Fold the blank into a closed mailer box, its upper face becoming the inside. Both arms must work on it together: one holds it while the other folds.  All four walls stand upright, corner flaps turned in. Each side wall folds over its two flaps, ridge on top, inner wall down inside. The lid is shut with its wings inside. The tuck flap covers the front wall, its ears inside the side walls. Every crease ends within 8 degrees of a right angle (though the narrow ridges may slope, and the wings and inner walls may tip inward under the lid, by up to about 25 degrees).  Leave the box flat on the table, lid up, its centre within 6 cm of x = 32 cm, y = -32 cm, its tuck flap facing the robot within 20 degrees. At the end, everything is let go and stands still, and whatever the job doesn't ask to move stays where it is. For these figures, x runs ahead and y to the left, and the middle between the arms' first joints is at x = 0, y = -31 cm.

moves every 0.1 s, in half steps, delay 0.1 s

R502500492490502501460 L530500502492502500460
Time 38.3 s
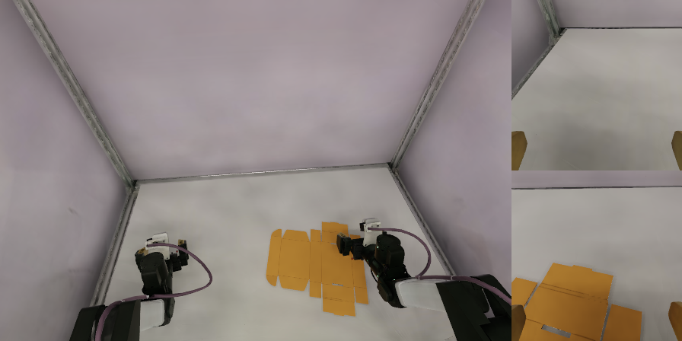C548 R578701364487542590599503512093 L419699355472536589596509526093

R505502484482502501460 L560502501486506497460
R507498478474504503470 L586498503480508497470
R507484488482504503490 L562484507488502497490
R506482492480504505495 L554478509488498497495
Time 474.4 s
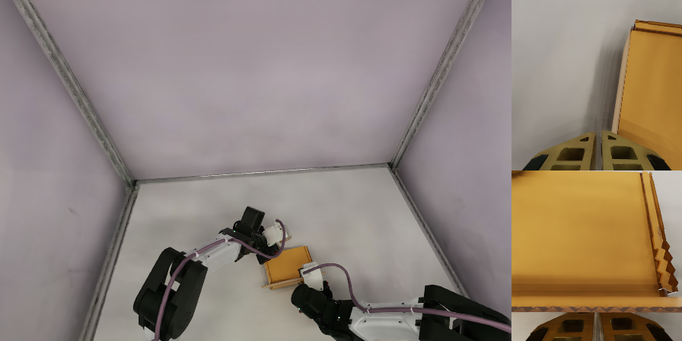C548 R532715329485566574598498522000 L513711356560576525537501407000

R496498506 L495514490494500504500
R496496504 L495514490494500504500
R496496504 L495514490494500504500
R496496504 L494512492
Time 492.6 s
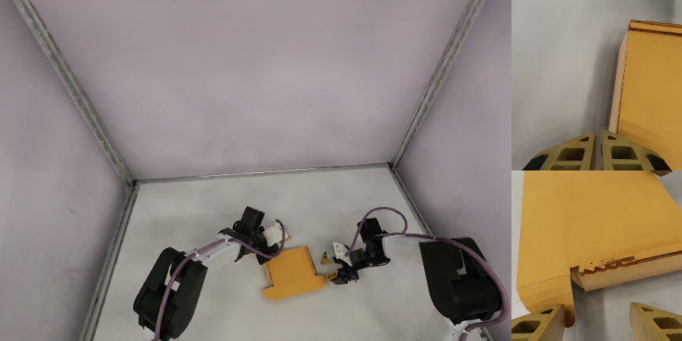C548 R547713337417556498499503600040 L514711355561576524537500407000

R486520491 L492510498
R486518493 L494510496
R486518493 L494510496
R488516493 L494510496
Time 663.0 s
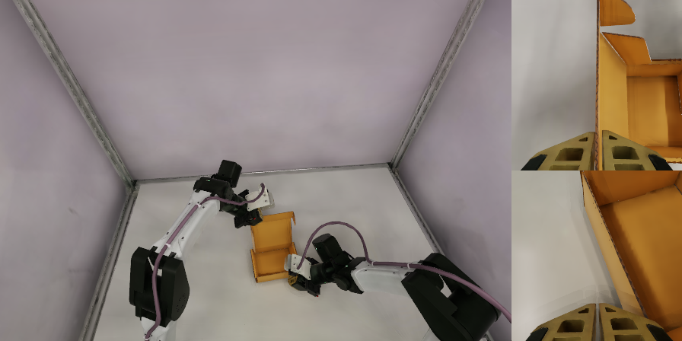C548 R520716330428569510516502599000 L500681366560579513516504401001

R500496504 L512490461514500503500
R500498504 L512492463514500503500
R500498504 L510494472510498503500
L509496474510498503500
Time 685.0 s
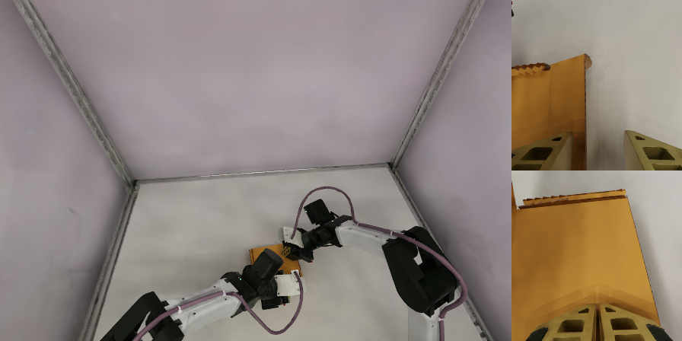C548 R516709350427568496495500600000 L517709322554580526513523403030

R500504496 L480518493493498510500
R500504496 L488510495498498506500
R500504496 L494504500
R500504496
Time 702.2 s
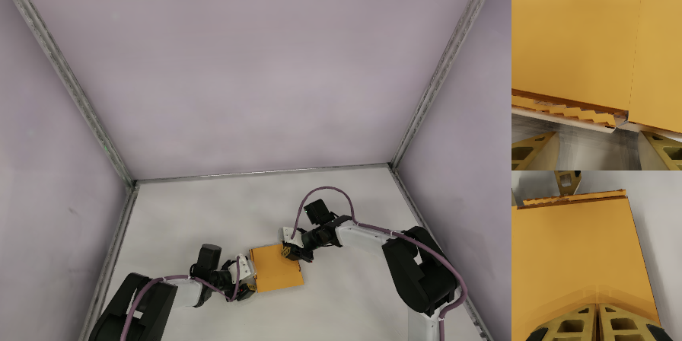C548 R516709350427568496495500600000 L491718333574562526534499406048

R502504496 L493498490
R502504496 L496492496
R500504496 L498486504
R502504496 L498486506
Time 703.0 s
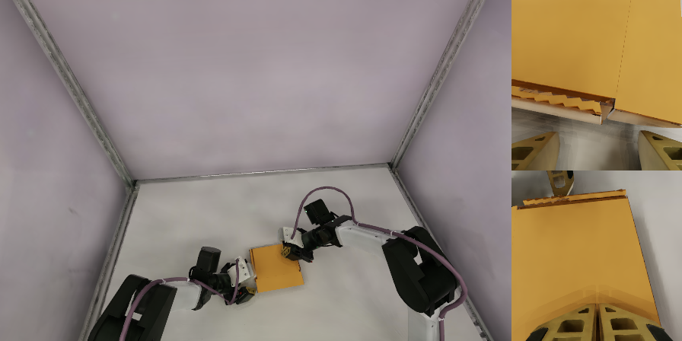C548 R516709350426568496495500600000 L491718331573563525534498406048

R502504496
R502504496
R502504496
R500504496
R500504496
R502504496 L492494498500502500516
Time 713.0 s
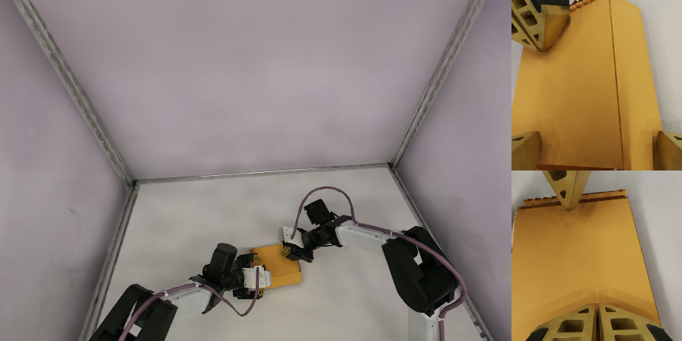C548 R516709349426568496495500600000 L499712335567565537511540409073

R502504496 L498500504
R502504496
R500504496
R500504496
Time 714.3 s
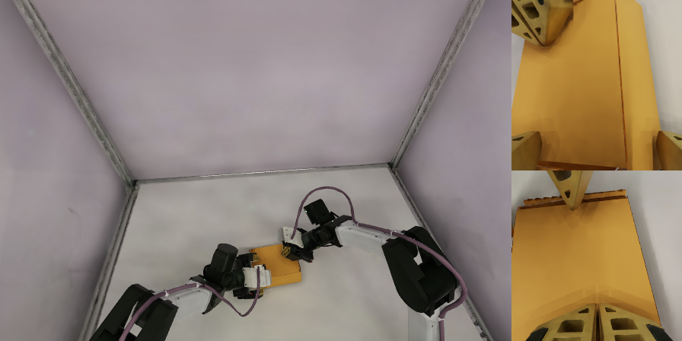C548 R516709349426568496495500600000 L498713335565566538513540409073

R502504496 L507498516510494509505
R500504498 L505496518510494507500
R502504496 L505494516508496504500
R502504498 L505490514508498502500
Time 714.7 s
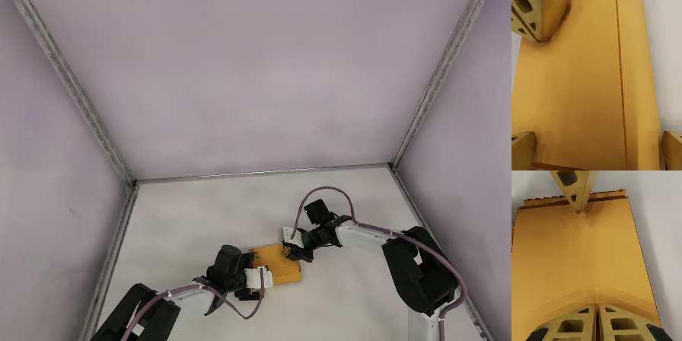C548 R516709349426568496495500600000 L498714336561568541513543410079

R502504498 L507488512506498500500
R502504496 L509488511506500500500
R502504496 L509488511
R500504498 L508490508
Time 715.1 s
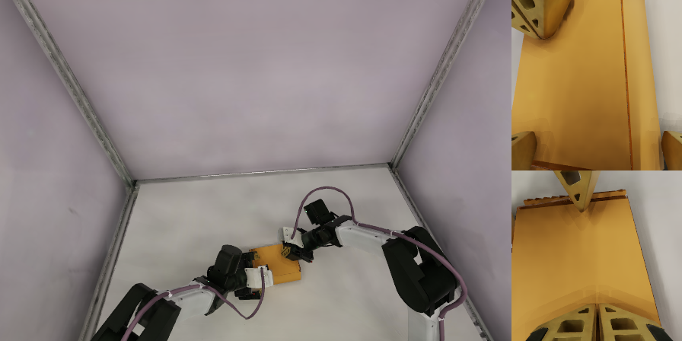C548 R516709349426568496495500600000 L498714336560568543513544411079

R502504496 L504494506
R502504496
R500504498
R502504498
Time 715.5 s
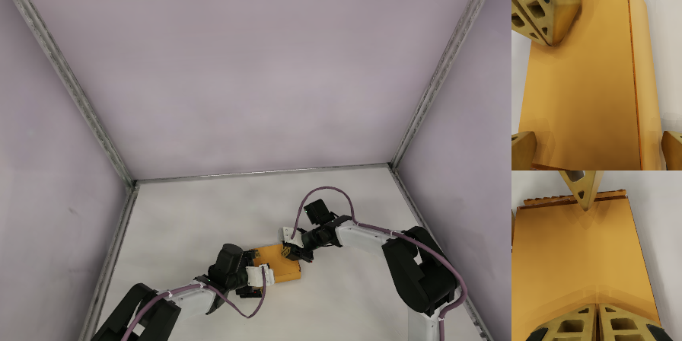C548 R516709349426568496495500600000 L499713337560567544513545412079

R502504498
R502504496
R500504498
R500504498 L500500502
R502504498 L500502504
R502504498 L500500506
R500504496 L498502508
R502504496 L498500506
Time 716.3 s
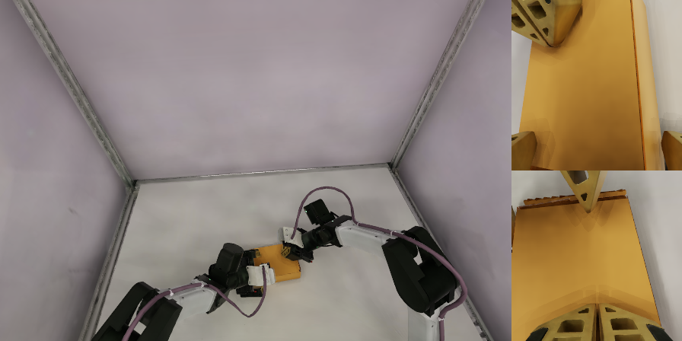C548 R516709349426568496495500600000 L499713338560567544513546412079

R502504498 L496500504
R502504498 L496500502
R502504498 L496500502
R500504496 L496500502
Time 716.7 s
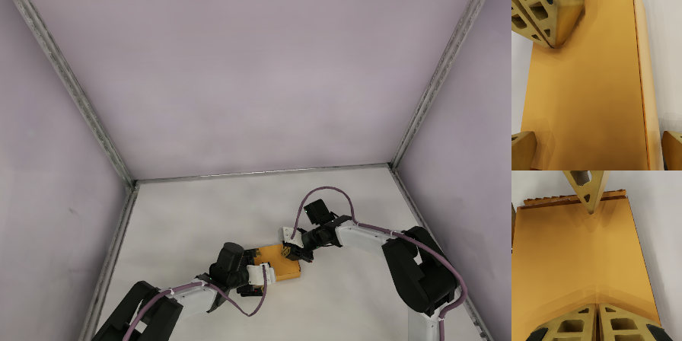C548 R516709349426568496495500600000 L500713338560567544513546412079

R500504498 L496500502
R502504498
R502504496
R502504496
R502504496
R502504496
R500504498
R502504498
R500504498 L500500500
R500504498 L498500502
R500504500 L498500504
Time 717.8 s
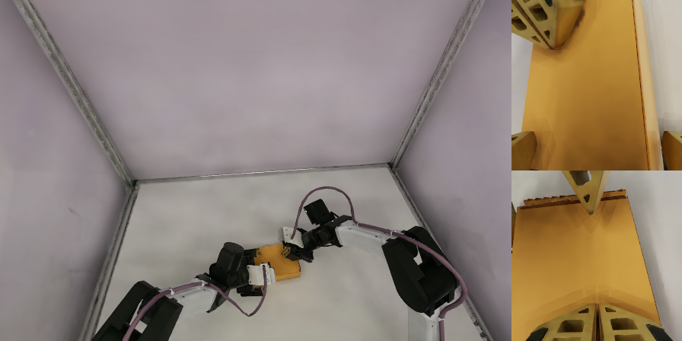C548 R516709349426568496495500600000 L500713339560567544513546412079

R500504500 L496502506
R500504500 L498504504
R500504500 L498504500
R500504500 L496504500
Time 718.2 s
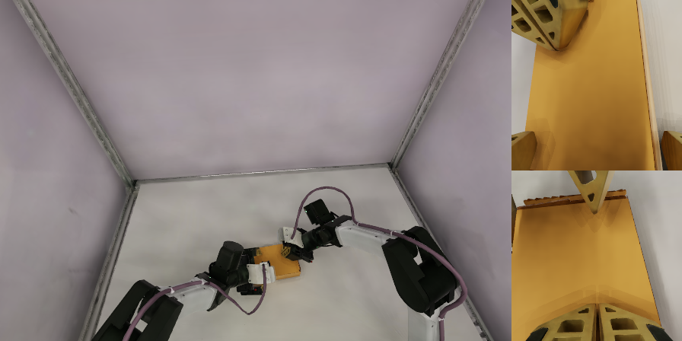C548 R516709349426568496495500600000 L500712339561566544513546412079

R500504500 L496502500
R500504500 L496504500
L496504500
R502504500 L496504500
L496504500
R500504500 L498502500
R500504500 L498502500
R500504500
hold
R502504500
R500504502
R500504502
R500504504 L498502500
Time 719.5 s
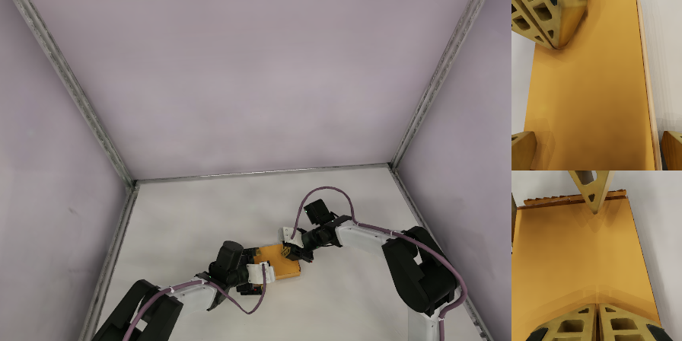C548 R516709349426568496495500600000 L500713339561567543513546412079

R500504506 L498502502
R500504506
R500504504
R500504504
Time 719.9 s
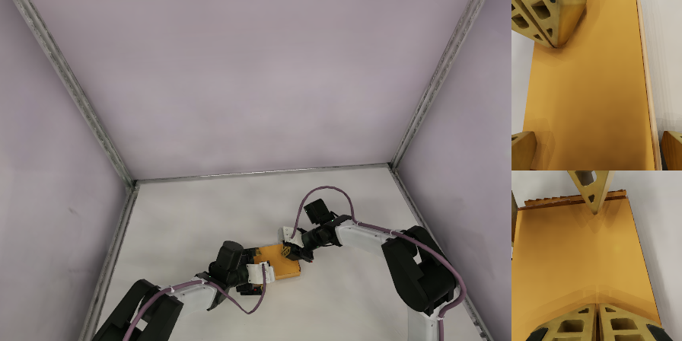C548 R516709349426567495495501600000 L499713339561567543513545412079

R500506504
R500504504
R500504504
R500504504
R500506504
R500504504
R500504506
R500506504
R500504504
R500504504
R500506506
R500508508
R499508510
R499508510
R499508510
R499508510
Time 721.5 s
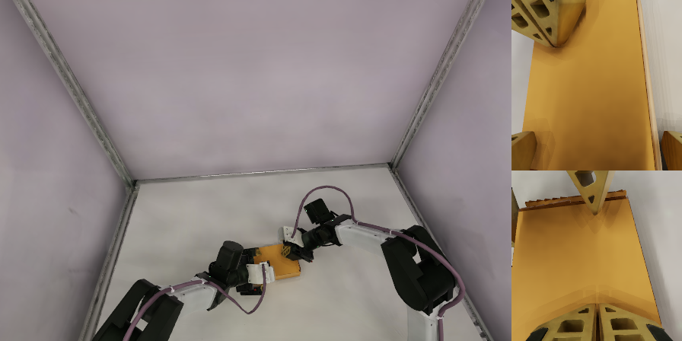C548 R516709349426567494495502600000 L499713339560567543513545412079

R499508510
R499508510
R499508510
R499508510
R499508510
R499508510
R499508510
R499508510
R499508510
R499508510
R499508510
R499510512
R499512514
R499514516
R499514520
R499514520506500496500
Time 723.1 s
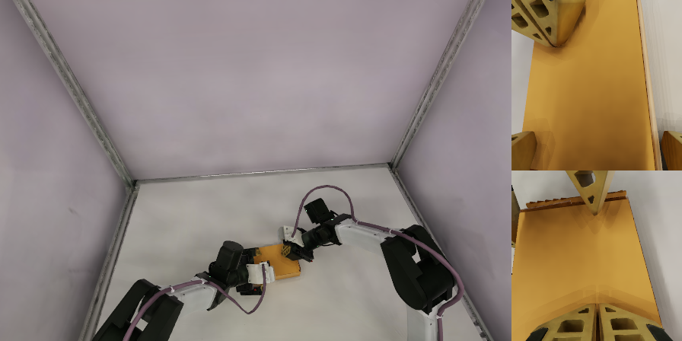C548 R516709350425566493494504600000 L499713339560567543513545412079

R499514518508500496500
R499514518508500494500
R499514518508500494500
R499514518508500494500
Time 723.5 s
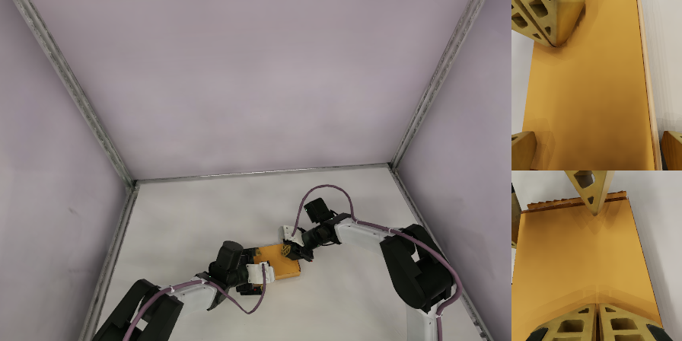C548 R516709350425566492494505600000 L499713339560567543513545412079

R499514518510500495500
R499516518510500495500
R499514518510500495500
R499514518510500495500
R499516518510500495500
R499514518510500495500
R499516518510500495500
R499516518510500495500
R499514518510500495500 L502492498
R499514518510500495500 L502484494
R499514518510500495500 L502476494
R499514518510500495500 L502470494
R499514518510500495500 L502464494
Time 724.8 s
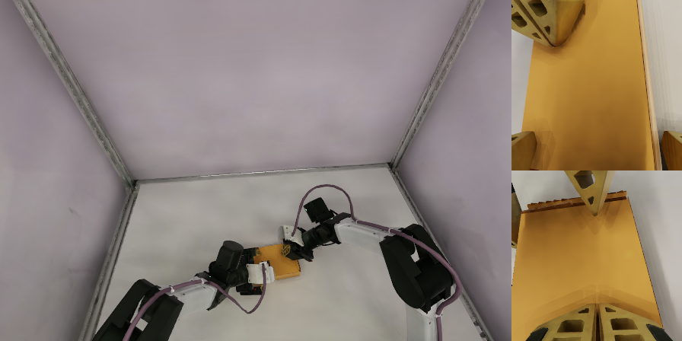C548 R516709350425566492494505600000 L499713339560568543513545412080

R499514520510500495500 L504464498
R499514518510500495500 L504468500
R499514518510500495500 L506474504
R499514518510500495500 L506474506504502494500
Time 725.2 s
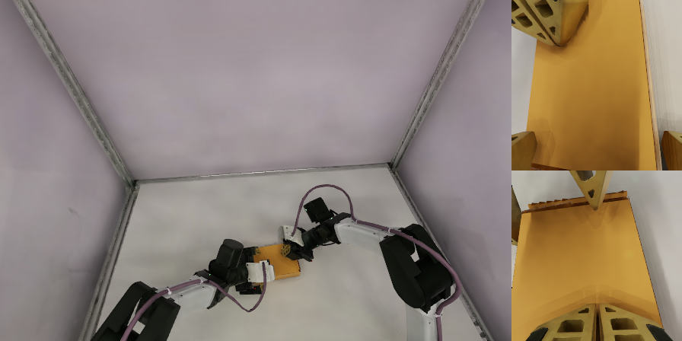C548 R516709350425566492494506600000 L499712339559569543512544411080

R499514518510500495500 L504476508504502494500
R499514518510500495500 L503476512504502494500
R499514518510500495500 L505476510504502494500
R499514518510500495500 L505478510504502494500
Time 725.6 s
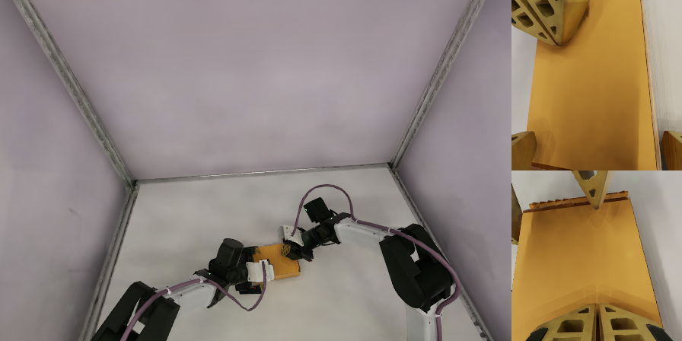C548 R515709350425566492494506600000 L499712340558569542512544411080

R501514518510500495500 L508478508504502494500
R501514518510500495500 L508478508504502494500
R501514518510502495500 L508478508504502494500
R501516518510502495500 L508478508504502494500
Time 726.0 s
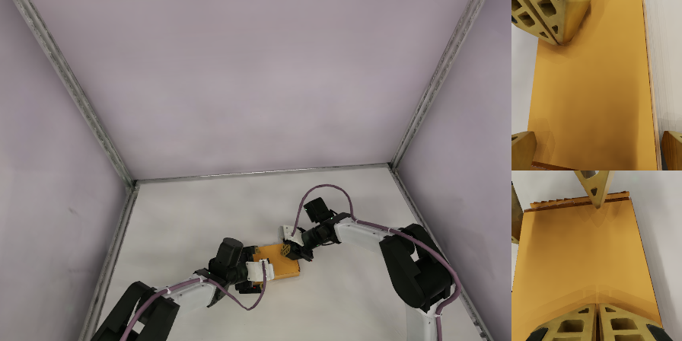C548 R515709350425566492494505600000 L498711340558569542512544411080

R501516518510502495500 L508478508504502494500
R501514518510502495500 L508480506506502494500
R501516518510502495500 L508482506506502494500
R501516518510502495500 L508482506506502494500
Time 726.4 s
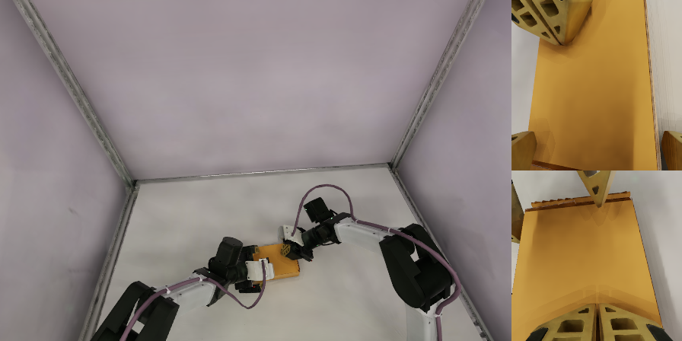C548 R515709350425566492494505600000 L498711340559569542512543411080

R501514518510502495500 L508482504506502494500
R501516516510502495500 L506484504506500496500
R501514516510502495500 L506484504506500496500
R501516518510502495500 L506486504506500496500
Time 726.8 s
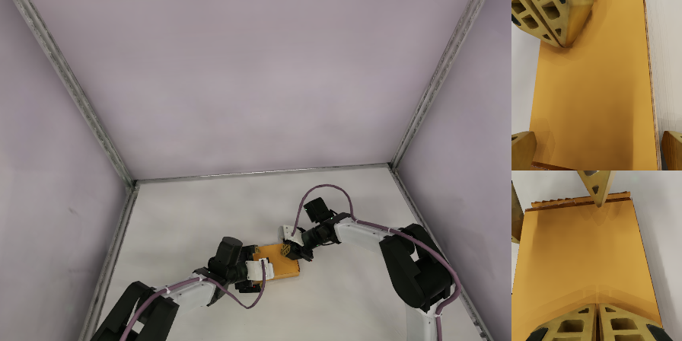C548 R515709350425566492494505600000 L499711340559569542512543411080

R501514518510502495500 L506486504
R501516516508500494500 L504492504
R501516516508502494500
R501514516508502494500
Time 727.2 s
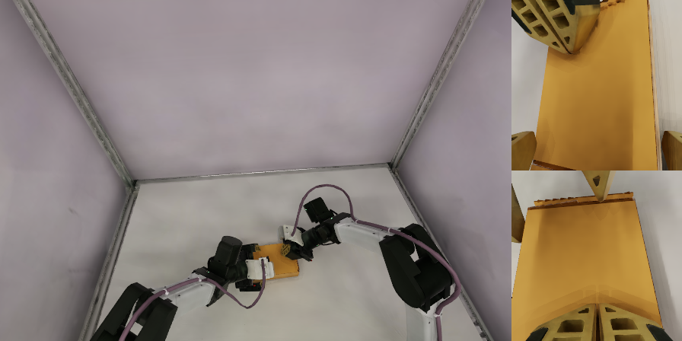C548 R515709350425566492494505600000 L499709341560567543513545412080

R501516516508502494500
R501514510508500494500
R502512506508500494500
R502510504508502494500 L502498492
R502508500508502494500 L503498484
R502508500508500494500 L487488475
R504508500508500494500 L472484466
R504508500506500492500 L456492464494498504500
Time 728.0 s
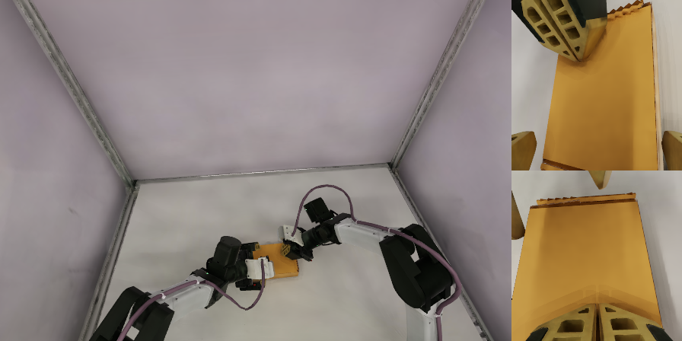C548 R515709350425565493494504600000 L499704341562563547514550414080

R504508500506500492500 L446520455483500509500
R504508500506502492500 L441552451473500513500
R504508498506502492500 L453572445467502516500
R502508498506500492500 L459578438463504516500
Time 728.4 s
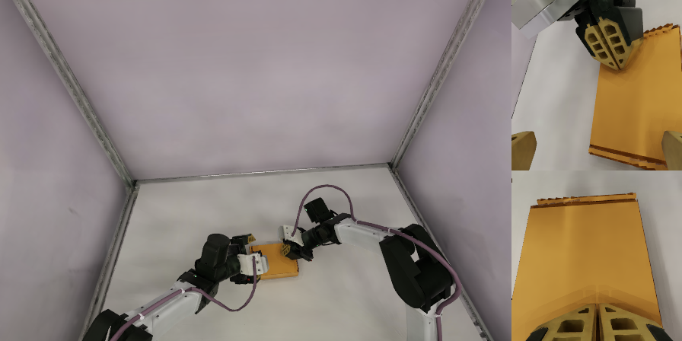C548 R515709350425565493494504600000 L495694343564555554519558420080

R502508500506500492500 L463576438463506516500
R502508498506500492500 L459574438463504514500
R502508500506500492500 L461574438465504514500
R502506500506500494500 L463574436463504514500
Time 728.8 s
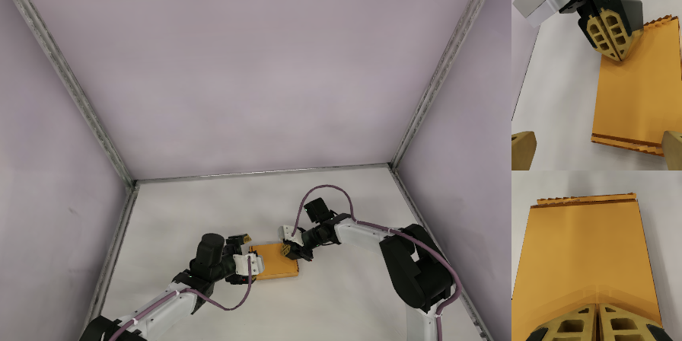C548 R515709350425565493494504600000 L492693343563555554518558420080

R502508498506500494500 L463574438463504514500
R502508500506500492500 L465574440463504514500
R504508500506500492500 L471576440463504514500
R504508500506500492500 L479580441463504512500
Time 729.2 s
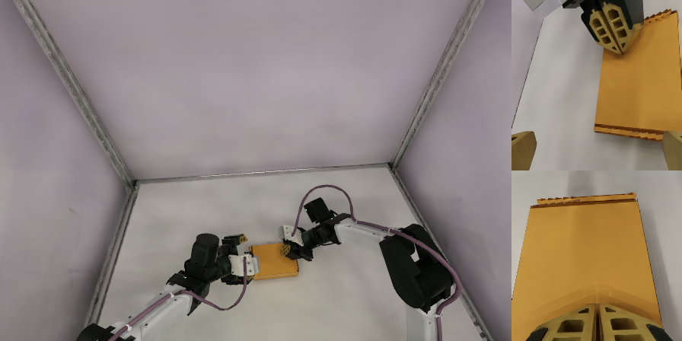C548 R515709350425565493494504600000 L490692342563555554517558421080

R502508500506502492500 L481580441463504512500
R502508500506502492500 L481580441463504512500
R504508500506500492500 L481578443463502512500
R502508498506500492500 L483572449465502512500
